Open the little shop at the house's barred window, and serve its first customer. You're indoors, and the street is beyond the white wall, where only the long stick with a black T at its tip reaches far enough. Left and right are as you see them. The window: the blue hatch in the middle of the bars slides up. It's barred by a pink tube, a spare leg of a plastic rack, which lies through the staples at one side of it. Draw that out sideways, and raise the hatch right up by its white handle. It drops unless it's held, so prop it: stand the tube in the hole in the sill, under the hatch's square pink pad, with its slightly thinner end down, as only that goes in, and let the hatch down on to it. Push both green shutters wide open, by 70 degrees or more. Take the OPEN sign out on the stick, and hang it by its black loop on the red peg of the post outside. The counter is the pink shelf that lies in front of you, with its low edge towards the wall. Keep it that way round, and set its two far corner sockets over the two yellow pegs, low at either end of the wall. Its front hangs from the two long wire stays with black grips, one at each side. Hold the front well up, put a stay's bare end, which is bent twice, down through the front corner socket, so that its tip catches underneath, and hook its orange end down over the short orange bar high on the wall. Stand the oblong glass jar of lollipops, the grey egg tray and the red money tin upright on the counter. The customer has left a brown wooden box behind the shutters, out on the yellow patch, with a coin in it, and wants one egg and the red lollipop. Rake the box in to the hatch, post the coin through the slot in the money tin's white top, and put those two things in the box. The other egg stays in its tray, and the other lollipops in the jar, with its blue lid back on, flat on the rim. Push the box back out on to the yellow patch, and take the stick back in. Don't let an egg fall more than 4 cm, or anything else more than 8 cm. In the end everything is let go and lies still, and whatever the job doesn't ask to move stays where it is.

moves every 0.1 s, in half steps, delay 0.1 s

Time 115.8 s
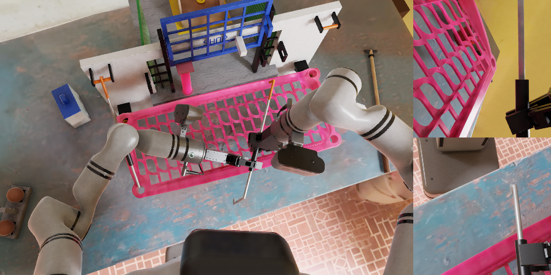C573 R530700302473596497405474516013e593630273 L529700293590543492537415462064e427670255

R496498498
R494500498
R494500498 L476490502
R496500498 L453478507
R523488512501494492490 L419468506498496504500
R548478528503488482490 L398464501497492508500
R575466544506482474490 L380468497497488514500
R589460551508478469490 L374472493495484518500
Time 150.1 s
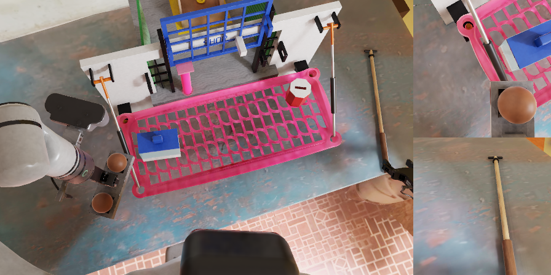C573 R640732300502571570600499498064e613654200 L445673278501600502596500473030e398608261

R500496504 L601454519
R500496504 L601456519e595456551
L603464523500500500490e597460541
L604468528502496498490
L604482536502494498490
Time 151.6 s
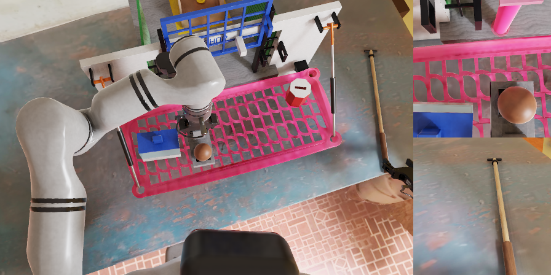C573 R640732301502571571600500497064e613654200 L495689311499600503598500521030e449611285

L504552526500482500490
L505524514500492500490
L502508504
hold
hold
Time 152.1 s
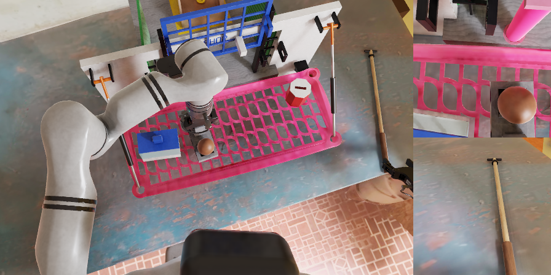C573 R640732301502571571600500497064e613654200 L495698316499600502595501531030e452617286

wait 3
L500510500502500500490
L500524500
L500534498504500500490
L500534498
L500524498
L498514500
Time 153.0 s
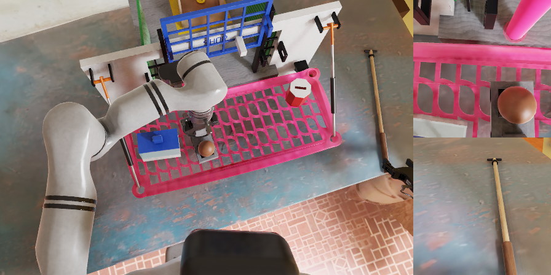C573 R640732301502571571600500497064e613654200 L495703316498600505595500531030e451620286

L500506500
L500504500
L500504498
L500504498
L500504498
L500504498
L500504498
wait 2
R501518518500500500470 L500502498500502500521
R501536536500500500470 L500502498500502500521
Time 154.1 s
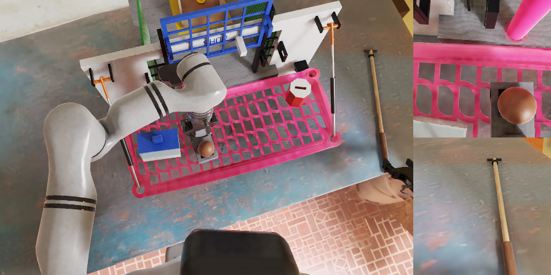C573 R640733301503571571600499497059e613655202 L495704316499600505595500531030e451620286

R496544552500498502480 L500502498500500500518
R494546556
R492538550
R489532541
R494522530
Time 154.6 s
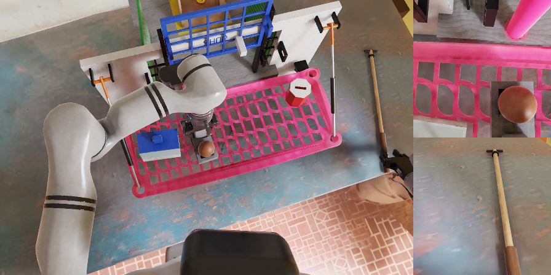C573 R641743311503571570600499497035e611661215 L495705316499600505595500531049e451621286

R492516524
R495506514
R494502506
R498498504
hold
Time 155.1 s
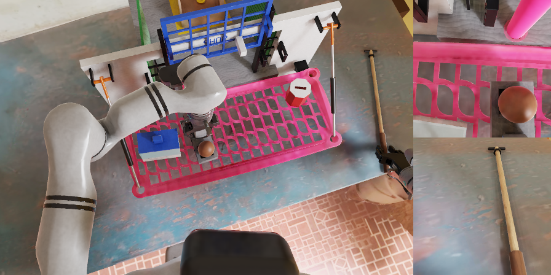C573 R641746315502571570600500497035e609663221 L495705316499600505595500531049e451621286

R498498502500500500466
R500500502500500500466
R500500500500498498478
R500502498500500500485
R498502498500500500485
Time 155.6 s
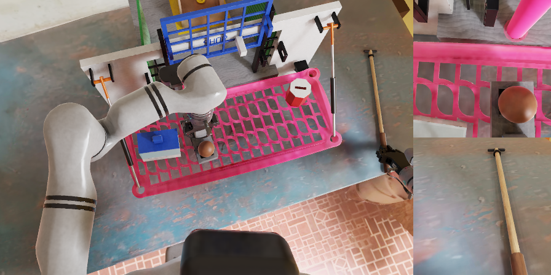C573 R641746315502571571600500497016e609663220 L495705316499600505595500531049e451620286

R498502498500500500485
R498502498
R498502500
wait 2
R498476498 L500474500
R498452498 L500448498
R493426483502496504490 L475428484496500502500
R478414466505496510490 L448422472492500503500
R456416443508496523490 L416432464487496507500
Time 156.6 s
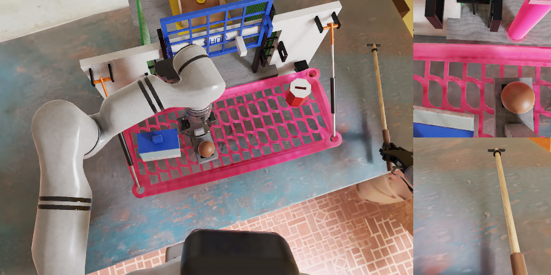C573 R638737315500570572600504497016e612659215 L494697314498600504595501530049e450616286

R439418429514496533490 L399446457485496509500
R432424421513496537490 L389454450485496509500
R427424423513496539490 L391452450485496509500
R425422424513496539490 L389456454485496509500e427486479
R427422427515496539490 L389458456487498507500e426486475
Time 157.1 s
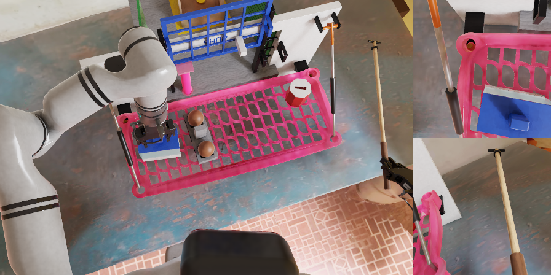C573 R621714297476557579594534503016e610653192 L467682302490599491594513532049e431608282

R423422426513496539490e454500439 L382474461492500505500
R421424428511496541490e452500444 L380484467498502504500
R415426432509494541490 L382516489512508501500
R415426434507492541490 L387542510524512498500
R408430439503490542490 L407572533535512492500
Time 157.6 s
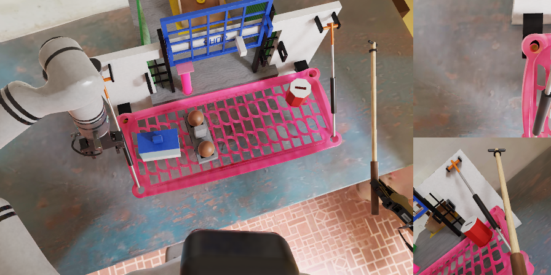C573 R601695279456536582575564512016e600652178 L439680295487599493596515526049e409607271

R404436445499488542490 L426588547539514489500
R395448454491482541490 L440596552541516487500
R390456464485478541490e487500491 L442598552543516487500
R385472480475472538490e507506511 L455578537533512490500
R380490491469466536490 L468556522523508494500
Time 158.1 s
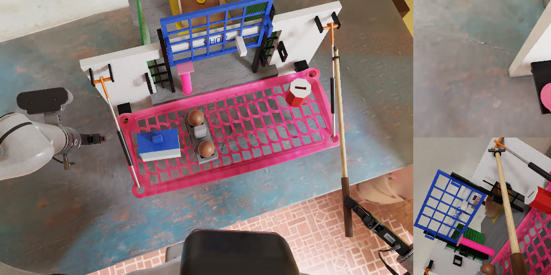C573 R575681268434521572543589513016e596649173 L424702308498596529599498512049e390616248

R378500501465460534490 L489526513510506497500
R379504505462458531490 L496510502
R407504505472466522490
R433502505483476515490e518532553
R468504504489488507490e502524526
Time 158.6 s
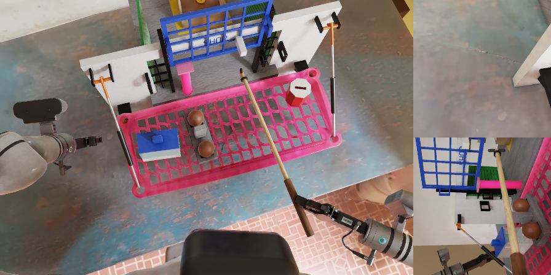C573 R549680268412516545516599495016e605653183 L421707310501593536599495509049e387620242

R488502499
hold
hold
hold
R488506527502502498490
R474508556
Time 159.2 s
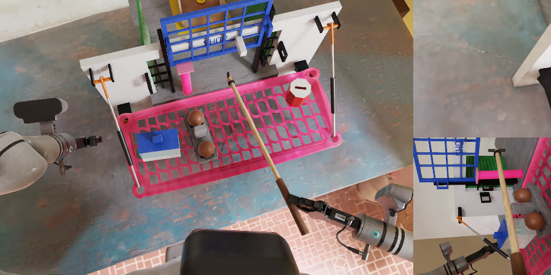C573 R545681269410515540513599491016e605656188 L421707311501593536599495509049e387620242

R458506585504502498490
R451506601504504498490
R448504607504504498490
R448504607506504498490e482546587
R450506609506504498490e473544590
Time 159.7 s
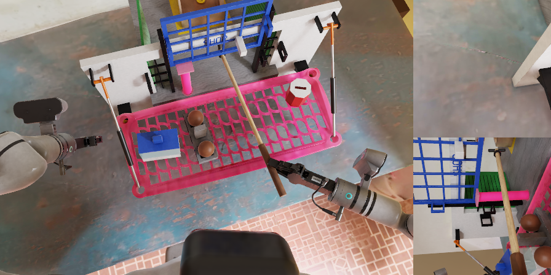C573 R535683292412516544514599492016e605664204 L421707311501593536599495509049e387620242

R448506609506504500490
R446506606504504500490
R446506606504504498490
R446506606
R446506606504504498490
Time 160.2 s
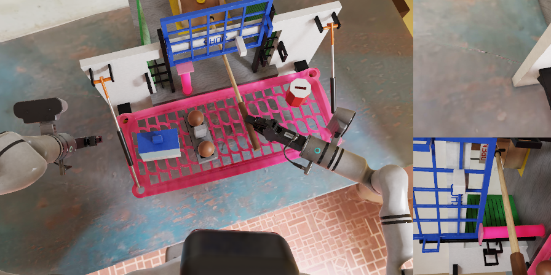C573 R523686320414515549514599494016e599671226 L421707311501593536599495509049e387620242

R456522575e451510567
R471540542
R487546507
R497534486
R506514474
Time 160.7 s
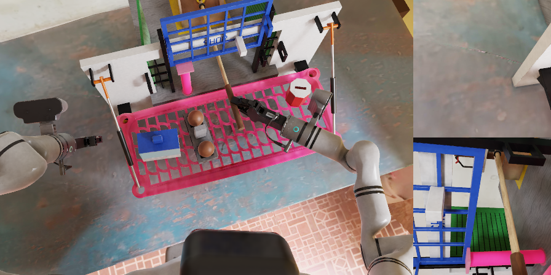C573 R517694332415516550516599496016e590673238 L421707311501593536599495509049e387620242

R510504469
R513498459
R519500453498498500490
R528500440498496500490
R535498428
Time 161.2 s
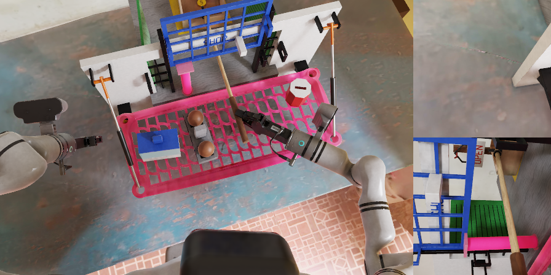C573 R520695323414515550515599496016e592675230 L421707311501593536599495509049e387620242

R538496423498496502490
R538496421496496502490
R538496421496496502490
R538496423498496502490
R536494422498496502490
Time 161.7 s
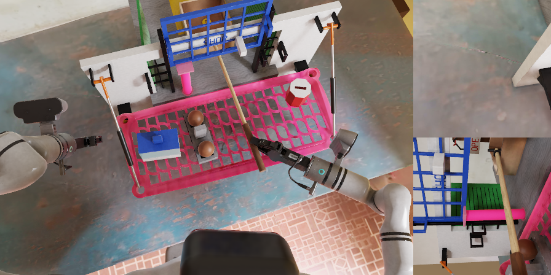C573 R529694304412515546514599494016e597673214 L421707311501593536599495509049e387620242

R534494422
R534494420498496502490e496488442
R536494420e496486446
R534494420498496500490
R534494420496496502490
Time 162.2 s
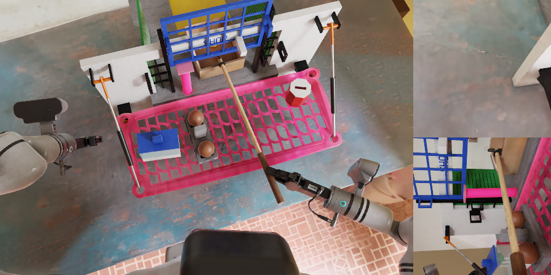C573 R537693284411515543513599493016e598669200 L421707311501593536599495509049e387620242

R529494430498496502490
R526496440
R522496451498498500490
R517496459
R512496471e493496485
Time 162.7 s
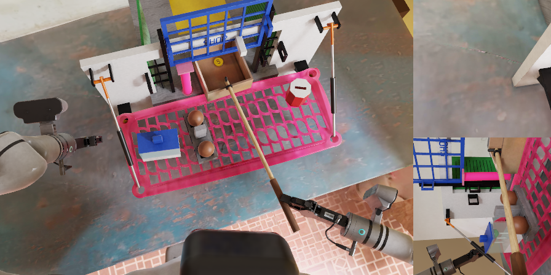C573 R544692269410515540513599492016e598665190 L421707311501593536599495509049e387620242

R508496478500498502490e493500491
R500494494
R498488506
R497464508
R500446506
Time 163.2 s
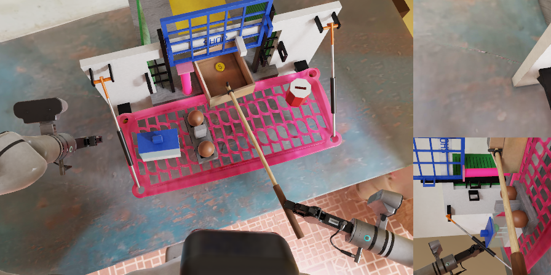C573 R545690267409515539513599491016e598664188 L421707311501593536599495509049e387620242

R500452500
R500466498
R500480498
R500490500
hold
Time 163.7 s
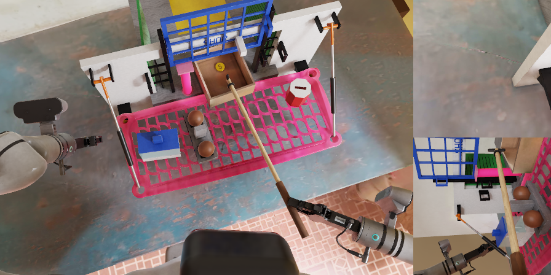C573 R545681267409515539513599492016e600661187 L421707311501593536599495509049e387620242

hold
hold
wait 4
R531492516513510491490
R562484535527520484490
R591476551542528477490
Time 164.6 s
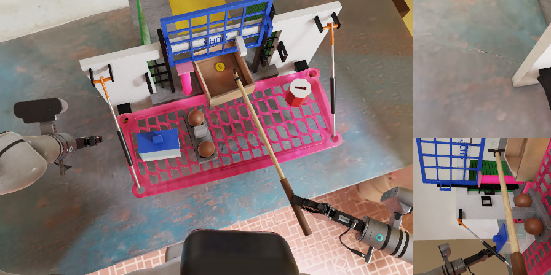C573 R547680268411515542515599496016e600661186 L421707311501593536599495509049e387620242

R606472558548534473490
R614484562544534471490
R616498563541532467490e488526521
R614526562527526462490e504524534
R606550558515520459490
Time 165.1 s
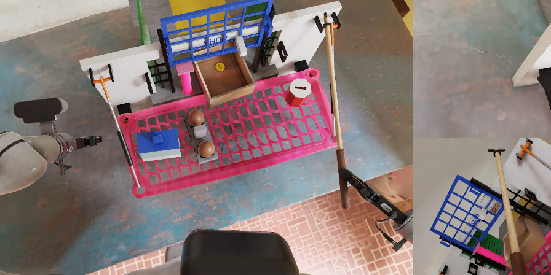C573 R577676284433515572547584527016e597663187 L421707311501593536599495509049e387620242

R604568556505516456490
R600576553499516456490
R597586549493514455490
R593592547489512455490
R589598545485510455490
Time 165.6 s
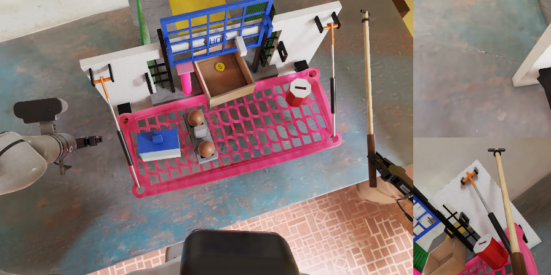C573 R601691297451532581576562521016e602664194 L421707311501593536599495509049e387620242

R585600542483510457490
R585600542481510457490
R585600542481510457490
R585598542481510457490
R585600540481510457490
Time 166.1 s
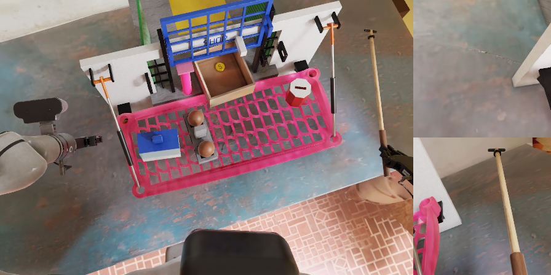C573 R626719308480560577596526504016e607664206 L421707311501593536599495509049e387620242

R573596537483508461490
R562596533486506467490
R531584520491502481490
R505572508496500494490
R494544506
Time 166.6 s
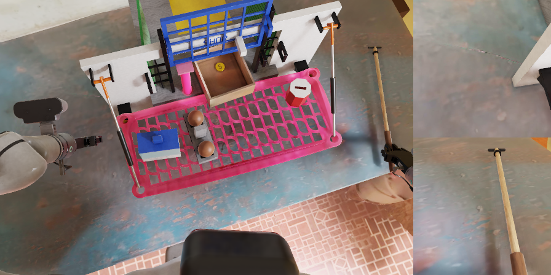C573 R641742315502571570600499498016e606666219 L421707311501593536599495509049e387620242

R494520506
R496504506
R498502502
hold
hold
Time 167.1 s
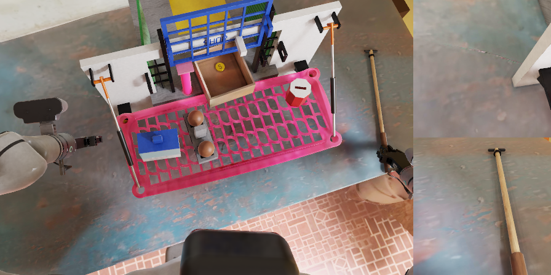C573 R641746315502571571600500497016e604667222 L421707311501593536599495509049e387620242

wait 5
R498502500500500500527
R500502500500500500527
R500500500500500500523
R500500500500500500506
hold
hold
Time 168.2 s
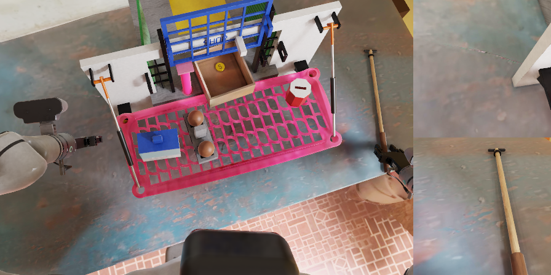C573 R641746316502571571600500497042e605667222 L421707311501593536599495509049e387620242

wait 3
R499480480500502502500
R497460462
R474448468489512517500
R471464484484514521500
R454444501482518527500
R429430505475534546500
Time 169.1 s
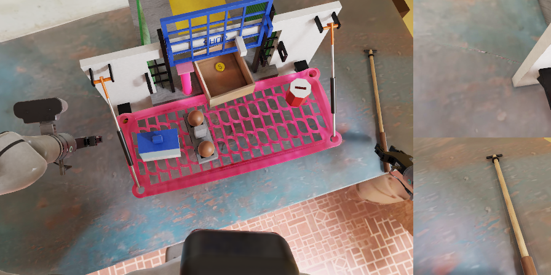C573 R634735312498574567598516486042e607664215 L421707311501593536599495509049e387620242

R412414520472538554500
R410416524470538556500
R410414528472538556500
R405410531474540558500
R403412533474540558500
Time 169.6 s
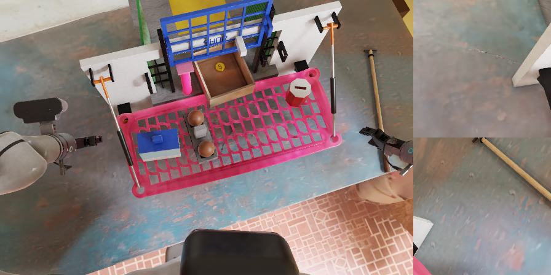C573 R611715317477583551564552443042e614656225 L421707311501593536599495509049e387620242

R399418533476542558500
R395422534478546559500
R391430534478548555500
R385436538480548553500e486506525
R381448539482550549500e479518518
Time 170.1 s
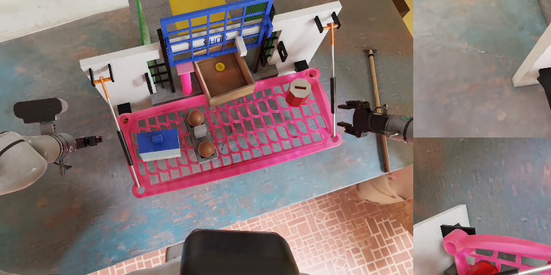C573 R585696325456576548501554416042e612654238 L421707311501593536599495509049e387620242

R381456539483552545500
R381470543485554537500
R380480547486556533500
R378490549486558527500
R378496551488558521500
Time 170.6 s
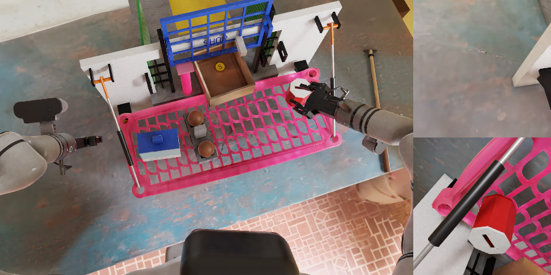C573 R555687336457568560439528426042e601660246 L421707311501593536599495509049e387620242

R374502549489556517500
R374506549487558517500
R370506549487558515500e364476582
R370506547487556515500e364450576
R403498539491542509500
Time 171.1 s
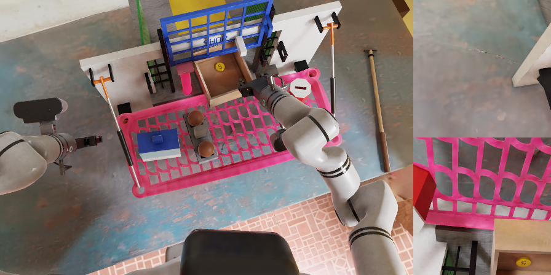C573 R528690347479571567407506464042e575663263 L421707311501593536599495509049e387620242

R428498527494528506500
R465498513498516502500
R486496505e495484510
R504500502e512490507
R506498502
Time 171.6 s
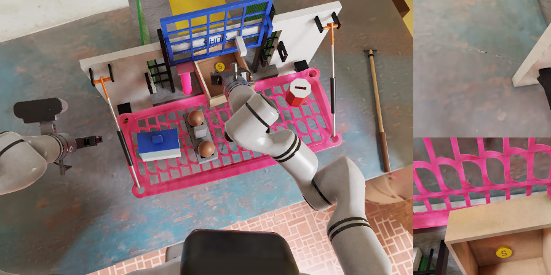C573 R512690353491574567401500487042e557655271 L421707311501593536599495509049e387620242

R504498502
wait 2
R499522516
R496544532
R495566546
R496576556e497480512
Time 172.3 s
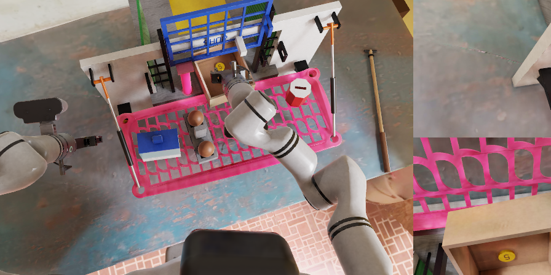C573 R512696358490574567401499487042e557654271 L421707311501593536599495509049e387620242

R494564550e497470518
R499544544
R495536540
R492538533
R488528523e471474508
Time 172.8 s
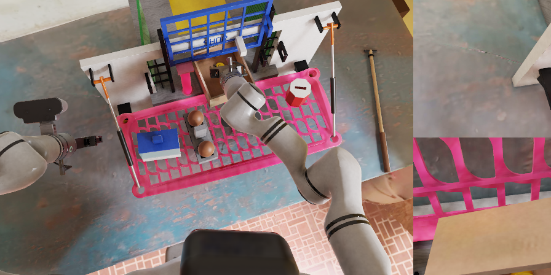C573 R512711369492574567401500487042e553649274 L421707311501593536599495509049e387620242

R491518515e477476506
R497504512
R500498506
hold
hold
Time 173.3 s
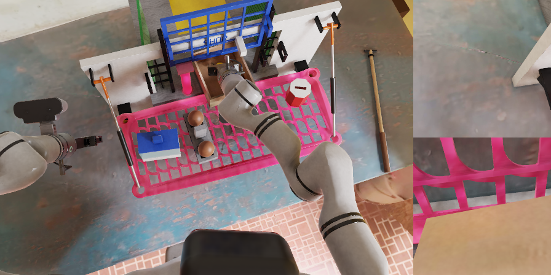C573 R510714372491573567401500487042e549645275 L421707311501593536599495509049e387620242

R500506498
R500510498
R500508500
R502508500
R500508500
